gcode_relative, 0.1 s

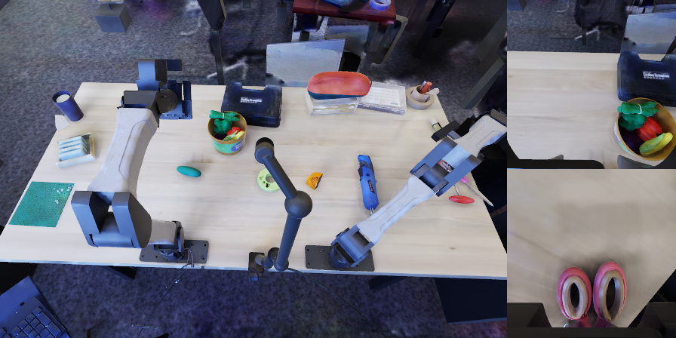R 301 -696 18, 9 -13 -99, 53 -83 16, 29. L 339 247 230, 76 1 -66, 2 -100 0, 63. Camera -222 2 842, 53 2 -85, 4 -100 0

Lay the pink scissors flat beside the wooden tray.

T1 G91 G1 X0.9 Y4.4 Z17.6 A-0.6 B-0.8 C-0.1 S0.0
T2 G91 G1 X0.0 Y0.0 Z0.0 A0.0 B0.0 C0.0 S53.8
